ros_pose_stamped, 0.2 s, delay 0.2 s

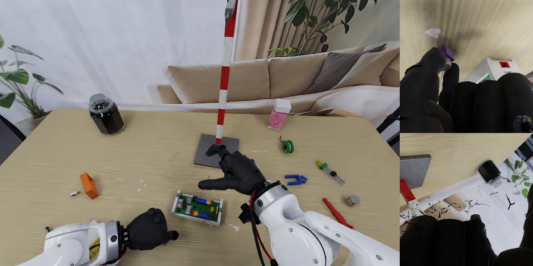R 405 -35 206, 17 94 -29, -98 18 1, 70, tips -15 -99 213, 1 -189 207, -4 -128 129, 4 -129 100, 23 -132 101. L 290 99 22, -18 -22 -96, 65 -76 5, 12, tips -6 151 190, 1 160 180, -21 139 96, -6 135 87, 10 128 81. Camera 161 -12 621, 68 1 -74, 0 -100 -1
right_pose: {position: {x: 0.4051, y: -0.0347, z: 0.2063}, orientation: {x: -0.512, y: 0.620, z: 0.382, w: 0.456}}
right_gripper: {position: 0.0696}
right_thumb: {thumb_x: -0.0148, thumb_y: -0.0990, thumb_z: 0.2130}
right_index: {index_x: 0.0014, index_y: -0.1891, index_z: 0.2067}
right_middle: {middle_x: -0.0041, middle_y: -0.1282, middle_z: 0.1286}
right_ring: {ring_x: 0.0044, ring_y: -0.1286, ring_z: 0.1002}
right_little: {little_x: 0.0234, little_y: -0.1318, little_z: 0.1012}
left_pose: {position: {x: 0.2904, y: 0.0991, z: 0.0216}, orientation: {x: 0.930, y: 0.338, z: -0.126, w: 0.074}}
left_gripper: {position: 0.0116}
left_thumb: {thumb_x: -0.0065, thumb_y: 0.1509, thumb_z: 0.1896}
left_index: {index_x: 0.0010, index_y: 0.1597, index_z: 0.1799}
left_middle: {middle_x: -0.0207, middle_y: 0.1386, middle_z: 0.0961}
left_ring: {ring_x: -0.0059, ring_y: 0.1350, ring_z: 0.0868}
left_little: {little_x: 0.0104, little_y: 0.1277, little_z: 0.0807}

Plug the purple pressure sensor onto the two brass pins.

right_pose: {position: {x: 0.3941, y: -0.0220, z: 0.1914}, orientation: {x: -0.605, y: 0.564, z: 0.291, w: 0.481}}
right_gripper: {position: 0.0225}
right_thumb: {thumb_x: 0.0103, thumb_y: -0.1312, thumb_z: 0.2021}
right_index: {index_x: 0.0189, index_y: -0.1556, index_z: 0.1918}
left_pose: {position: {x: 0.2906, y: 0.0995, z: 0.0214}, orientation: {x: 0.930, y: 0.339, z: -0.125, w: 0.071}}
left_gripper: {position: 0.0232}
left_thumb: {thumb_x: -0.0102, thumb_y: 0.1473, thumb_z: 0.1919}
left_index: {index_x: -0.0009, index_y: 0.1648, index_z: 0.1834}
